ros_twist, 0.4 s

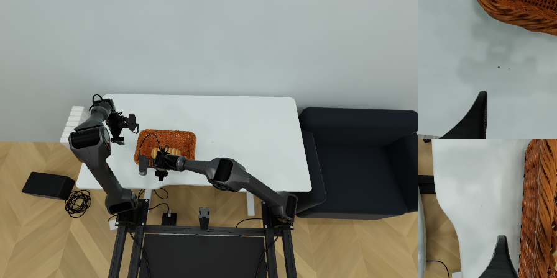R 208 212 91, 25 18 -95, 97 1 25, 54. L 337 407 156, -2 0 -100, -98 -20 2, 87. Camera -152 -4 1084, 46 0 -89, 2 -100 2

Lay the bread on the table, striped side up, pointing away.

right_twist: {linear: {x: -0.019, y: -0.086, z: 0.075}, angular: {x: 0.00, y: 0.00, z: 0.00}}
right_gripper: {position: 0.055}
left_twist: {linear: {x: -0.009, y: -0.049, z: 0.000}, angular: {x: 0.00, y: 0.00, z: -0.04}}
left_gripper: {position: 0.087}
